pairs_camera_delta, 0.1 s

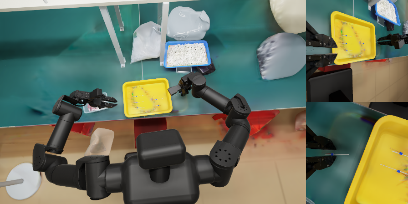R 204 -70 1295, 0 29 96, -48 -84 26, 18. L -240 8 1130, 71 16 69, 8 95 -29, 18. Camera 1231, -1 -30 -96

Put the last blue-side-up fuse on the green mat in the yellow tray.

R: position x=+0 y=+1 z=+2 rotation rx=+0.1 ry=+0.4 rz=-0.1 grip=-16 | L: position x=+0 y=+0 z=+0 grip=+1
